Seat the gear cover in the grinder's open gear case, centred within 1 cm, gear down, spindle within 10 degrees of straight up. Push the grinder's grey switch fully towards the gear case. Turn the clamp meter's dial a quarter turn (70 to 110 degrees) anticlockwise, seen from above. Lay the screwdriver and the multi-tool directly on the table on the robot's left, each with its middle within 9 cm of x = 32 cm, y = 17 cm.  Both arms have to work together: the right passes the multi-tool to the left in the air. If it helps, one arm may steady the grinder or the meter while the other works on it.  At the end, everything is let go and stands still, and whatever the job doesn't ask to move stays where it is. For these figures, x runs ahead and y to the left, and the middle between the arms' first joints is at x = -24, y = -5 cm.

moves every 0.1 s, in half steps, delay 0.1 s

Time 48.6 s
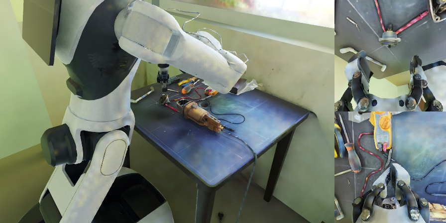C533 R556631522529589535573504431000e544574421 L493635518501600501514501401081e428561554

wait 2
R516510525502500494536 L500520500
R530520550505500486536 L500540500501502498500
R532526557507500485526 L498554499500504500500
R516522532503500492508 L497534498e510494500
R518520532503500492500 L498530499e512490501
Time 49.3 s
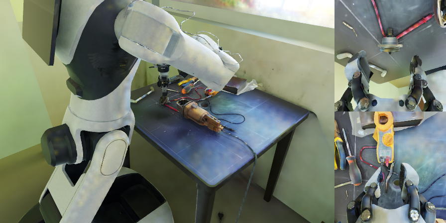C533 R562634532536585539573500432036e539576428 L493643517502600500513500401081e429563553

R529522547504500488500e458518541 L504532505
R531528554505500486500e447518553 L498540499
R523536543502502494500 L498540496
R522538527 L500536497
R521532521 L500522497
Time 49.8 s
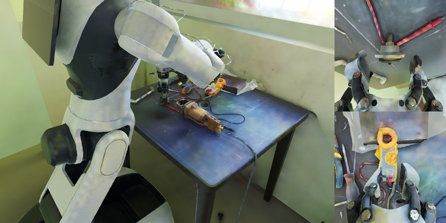C533 R569640544543580542574496432036e530577438 L493652518502600502513501401081e430564552

R521526516 L498508499
R513518510 Le508488503
R510516507 Le508488503
R510516507
R508516506
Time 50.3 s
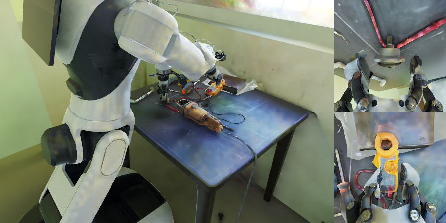C533 R573645547543580542573496432036e524574446 L493653518502600502513501401081e431564552

R508512503
R503510502
R503512502
R502514501
R503510500e488496509
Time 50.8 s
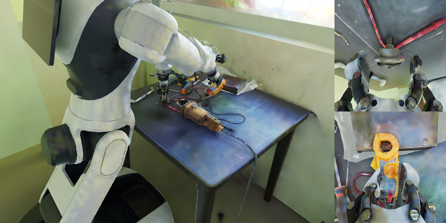C533 R574648548543580542573496432036e520572450 L493653518502600502513501401081e431564552

R501504498
R500500500
hold
hold
hold
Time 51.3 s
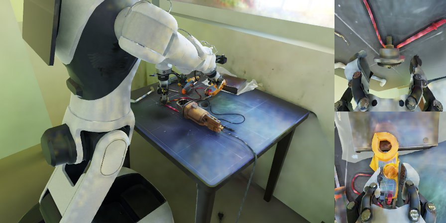C533 R574649548543580541573496432036e519571451 L493653518502600502513501401081e431564552

hold
R499504502501500498500 L500500500500500500460
R497504500 L500500500500500500460
R497506498e506508492 L500488500500500500460
R500504497 L499474502500500500460
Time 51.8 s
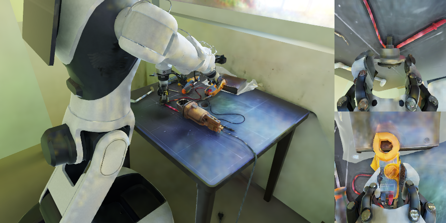C533 R573649548544580542573496432036e518572451 L493652518502600502513501401059e431563552

R502502497 L491450511500500500460
L487436520500500500460
L489438521
L486454522
L483468522e478462519
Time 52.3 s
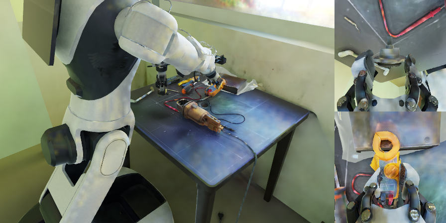C533 R573649548544579542573495432036e519572451 L490640522501600501513501401059e427557556

L484474521e482464517
L490478520
L491484516
L490486510
L491486508
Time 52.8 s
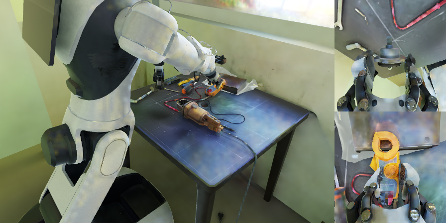C533 R573649548544579542573495432036e519572451 L487635526501600502513501401059e423551558

L494488508e492476507
L493488510e494474508
L493488512
L495492506
L499496502
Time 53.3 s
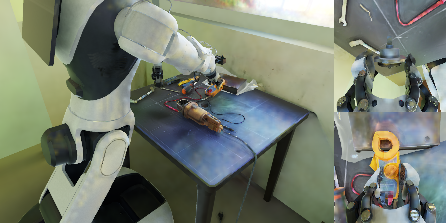C533 R573649548544579542573495432036e519572451 L485633528501600502513501401059e422547559

hold
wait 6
R500500500500498500494
R500500500500498500494
R502500501500500500488
R499498502500500500490
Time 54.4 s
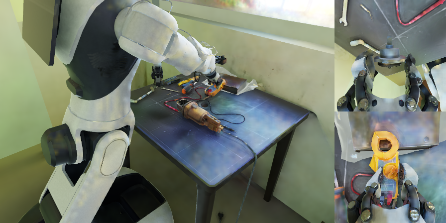C533 R574649548544579542573495432029e519572451 L485633528501600501513501401059e421547560

R499498502502500501492e504504495
R500500500502500501495
R500500500500500500495
R500500500500500500495
R502498501494486501505
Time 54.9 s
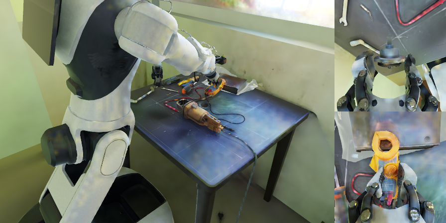C533 R573649548544580542573496432027e520572450 L485633528501600501513501401059e421547560

R502496501490470500500
R504496498490466497500
R504498498492468494500
R503498500493466492500
R503498500495466494500
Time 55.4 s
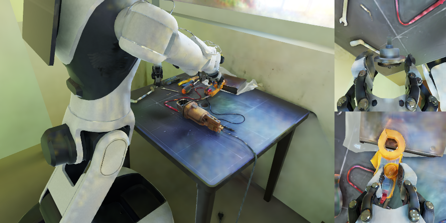C533 R573649549532582547590489458027e524571449 L485633528501600501513501401059e421547560

R503498500495466494500
R503498500496466492500
R504498498499466492500
R506498499502466491500
R506498499504468491500
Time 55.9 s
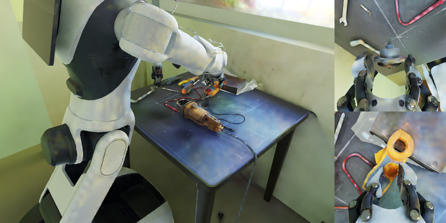C533 R572649550520581555598483490027e527570447 L485633528501600501513501401059e421547560

R506498499510470490500
R507500498506482495500
R504504495
hold
hold
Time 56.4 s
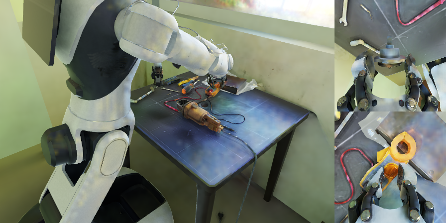C533 R572649550515578560598480502027e528570445 L485633528501600501513501401059e421547560

hold
R500500500500500500514
R500500500500500500509
hold
hold
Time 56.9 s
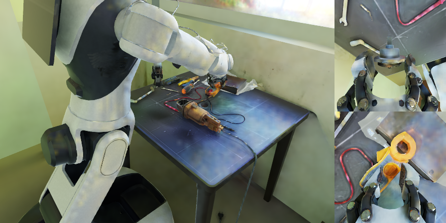C533 R572649550515578560598480502036e529570445 L485633528501600501513501401059e421547560

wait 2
R500494500499514504500
R502490501498528509500
R498492503497532510500
R496498502496534509500
R492500504500534510500
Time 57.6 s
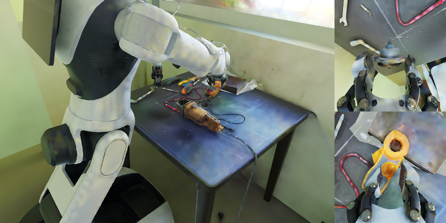C533 R574647549524581553597485479036e528571445 L485633528501600501513501401059e421547560

R493502502501534511500
R497502500503536510500
R497500500505536506500
R496504499508534506500
R494504501508534506500
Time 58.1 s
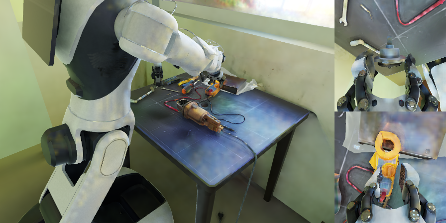C533 R574647548536581546585492448036e524572448 L485633528501600501513501401059e421547560

R495506504510534503500
R498510503513532500500
R496512499506518502500
R495508496500506503500
hold
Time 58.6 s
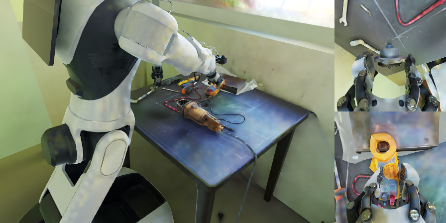C533 R574649548544579543573497431036e519572451 L485633528501600501513501401059e421547560

hold
hold
hold
R501504498501504498500
R501504498503506500500
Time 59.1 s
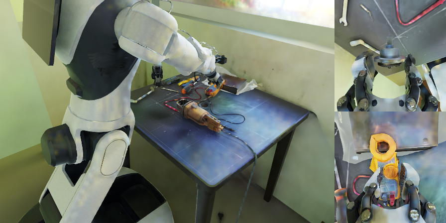C533 R574649548545578543572497430036e519572451 L485633528501600501513501401059e421547560

R496504499
hold
hold
hold
hold
